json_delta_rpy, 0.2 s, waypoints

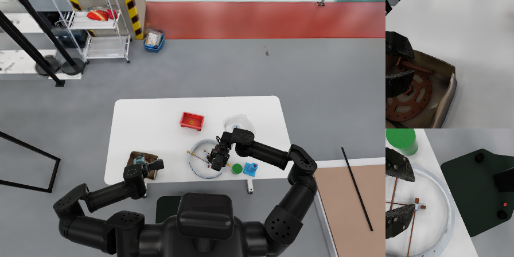R 344 -121 85, -21 7 -98, 38 92 -1, 43. L 396 316 55, 52 11 -84, -83 -15 -54, 23. Camera 69 41 1227, 41 -2 -91, -2 -100 2

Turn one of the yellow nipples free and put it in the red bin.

{"right": {"position": {"x": -14.3, "y": -11.2, "z": 1.3}, "rotation": {"roll": -0.4, "pitch": -1.0, "yaw": -9.1}, "grip": 0.38}, "left": {"position": {"x": -0.6, "y": 1.1, "z": -0.6}, "rotation": {"roll": 0.0, "pitch": 0.0, "yaw": 0.2}}}
